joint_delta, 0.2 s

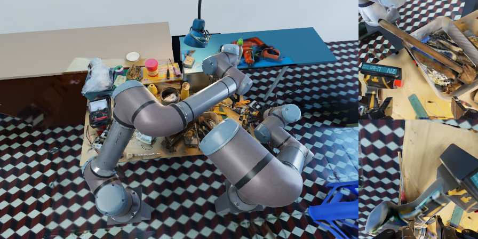R joints 34 -108 148 -138 -64 -64, 377 -413 97, 44 13 -89, -20 98 4, 34. L joints 34 -50 58 -85 -109 -26, 437 -257 165, -38 -2 -92, 42 89 -19, 87. Camera -118 30 1006, 50 -3 -86, -8 -100 -1

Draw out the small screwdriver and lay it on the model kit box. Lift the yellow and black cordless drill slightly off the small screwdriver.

R456509498522505447500 L488527468512490493501
